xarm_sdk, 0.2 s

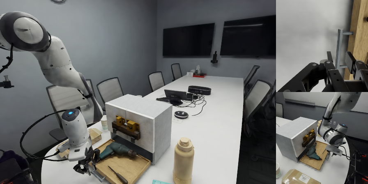R 389 -92 84, 14 0 -99, 98 -12 14, 30. Camera 64 -586 664, 81 50 -30, 51 -86 -3
arm.set_servo_cartesian([388.7, -92.4, 84.0, 172.1, -1.1, 83.3])
arm.set_gripper_position(294)

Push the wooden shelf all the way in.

arm.set_servo_cartesian([399.3, -100.6, 54.4, 172.0, 0.4, 82.3])
arm.set_gripper_position(292)
